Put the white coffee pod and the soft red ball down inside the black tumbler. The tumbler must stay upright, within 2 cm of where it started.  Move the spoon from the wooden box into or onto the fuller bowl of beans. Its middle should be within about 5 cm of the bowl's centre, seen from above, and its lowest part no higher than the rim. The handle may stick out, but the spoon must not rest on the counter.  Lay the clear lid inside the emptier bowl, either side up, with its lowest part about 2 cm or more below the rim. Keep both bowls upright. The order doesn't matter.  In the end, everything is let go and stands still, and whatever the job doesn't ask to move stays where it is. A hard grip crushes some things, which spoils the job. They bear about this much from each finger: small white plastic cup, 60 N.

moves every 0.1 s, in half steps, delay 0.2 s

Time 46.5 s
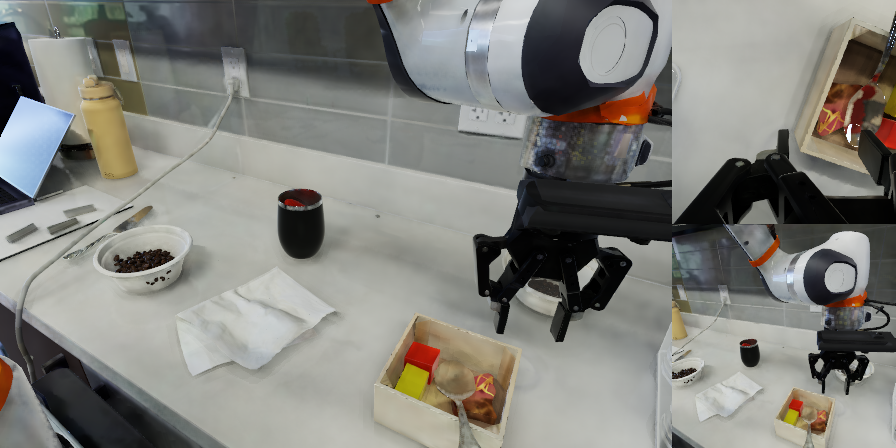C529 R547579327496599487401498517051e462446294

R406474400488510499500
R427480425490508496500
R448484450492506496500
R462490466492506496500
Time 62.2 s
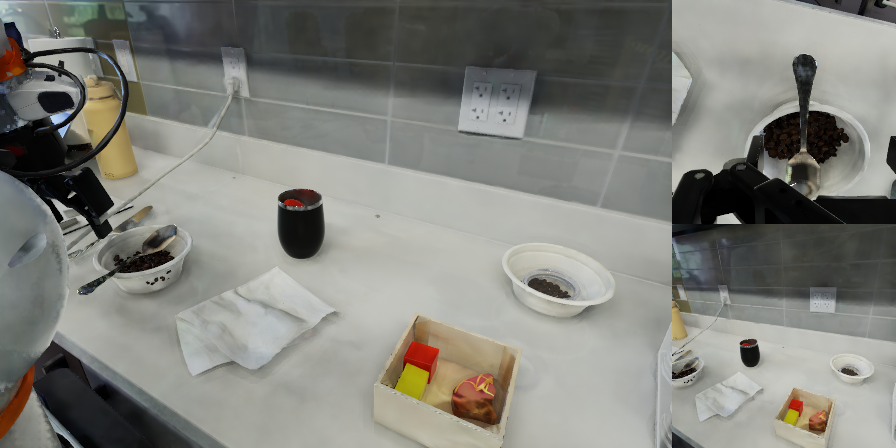C529 R411575374508598520406501533089e420449263

R500500494
hold
hold
hold
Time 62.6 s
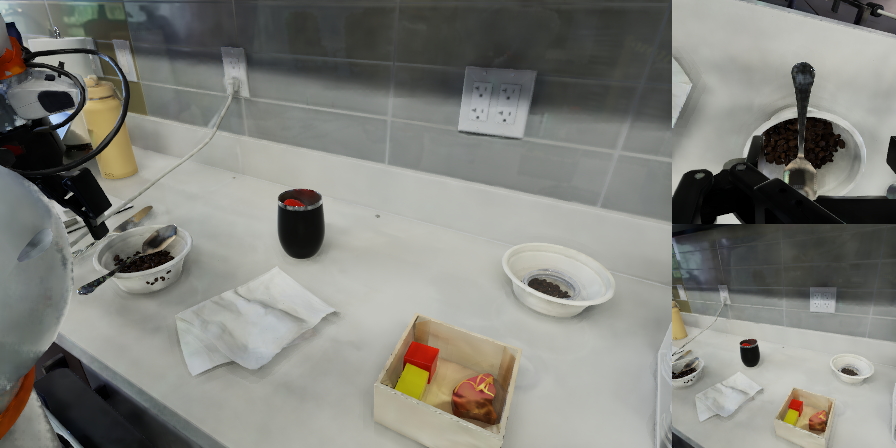C529 R410575373506598520405500532089e420449262

hold
hold
hold
hold
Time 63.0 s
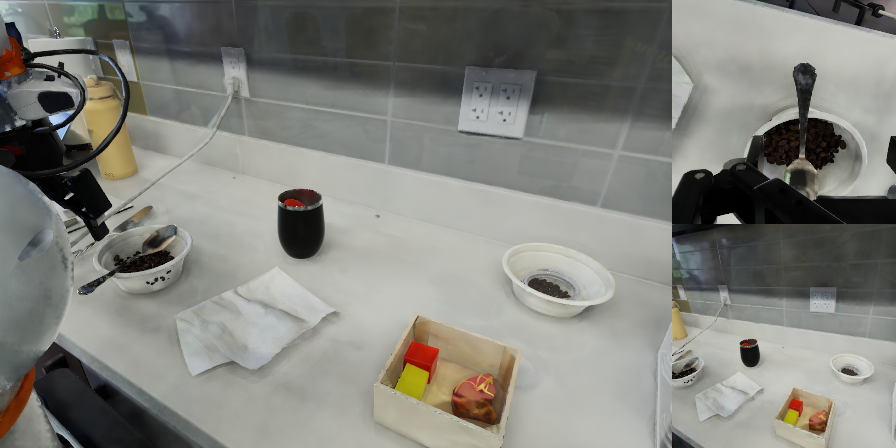C529 R410575373506598520405500532089e420449261

hold
hold
hold
hold
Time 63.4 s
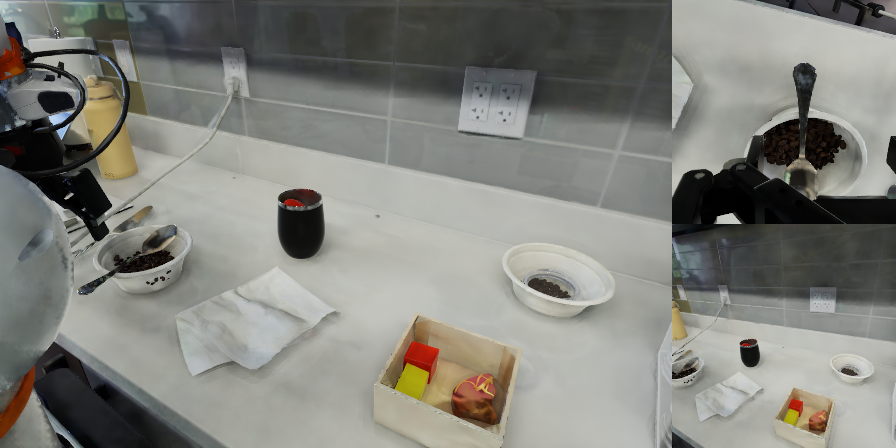C529 R410575373506598520405500532089e420449261

hold
hold
hold
hold
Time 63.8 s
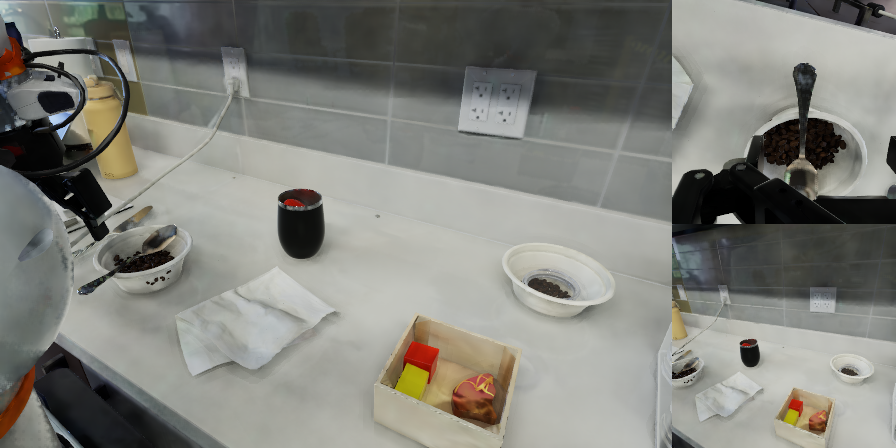C529 R410575373506598520405500532089e420449261

done
